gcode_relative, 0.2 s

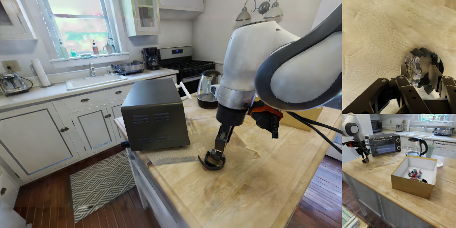R 478 136 62, 8 3 -100, -32 95 0, 38. Camera 302 467 382, 71 -53 -47, -63 -78 -6

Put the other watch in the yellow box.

G91 G1 X-0.3 Y-0.5 Z-6.3 A-0.1 B0.9 C0.0 S36.8
